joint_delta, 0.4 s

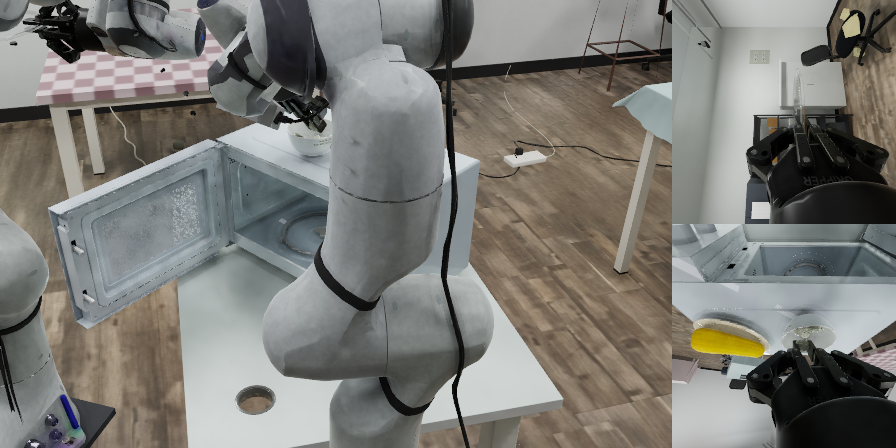R joints 24 -2 11 -122 -44 131 85, 551 -9 327, 54 -27 -80, 42 91 -2, 21. L joints -28 -5 25 -126 89 86 147, 497 525 478, -2 100 -1, 0 -1 -100, 9. Camera -612 -411 852, 82 25 -52, 30 -95 0

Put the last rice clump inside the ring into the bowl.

R493533494530488520500479 L500500500500500500500491
